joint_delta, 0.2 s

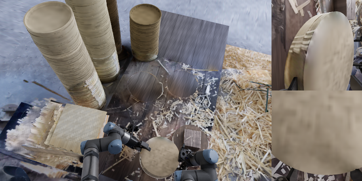R joints -67 -82 -137 -43 113 -70, 360 -131 112, -3 41 -91, 100 6 0, 88. L joints -60 -76 -136 -87 47 39, 349 87 150, 3 -76 -64, 3 -64 76, 88. Camera -38 14 1502, 50 18 -85, 35 -94 0

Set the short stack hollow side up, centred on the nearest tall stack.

R475503532460507482500 L463482538505487464500
